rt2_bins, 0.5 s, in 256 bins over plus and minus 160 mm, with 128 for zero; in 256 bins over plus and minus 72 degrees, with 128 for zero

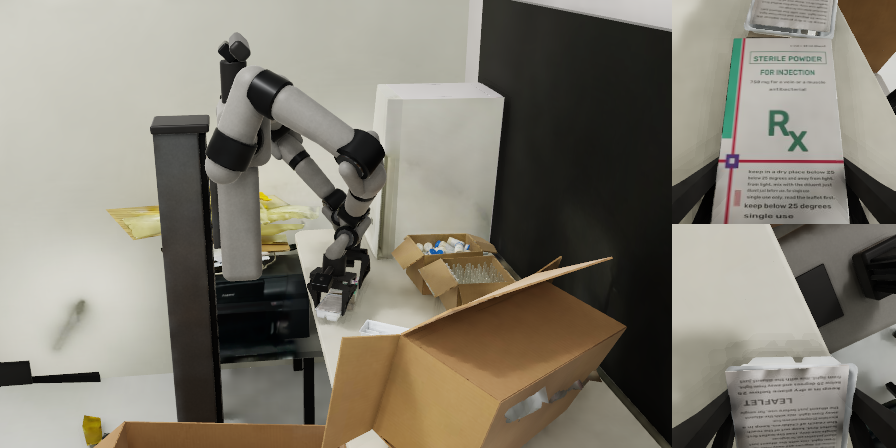R 190 -71 29, -10 -11 -99, -89 45 4, 63. L 256 88 20, -22 -71 -67, -96 29 1, 69. Camera -59 -1743 866, 15 93 -34, 99 -16 0

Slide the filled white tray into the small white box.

0 141 139 126 123 127 140 89 128 128 128 128 128 128 66
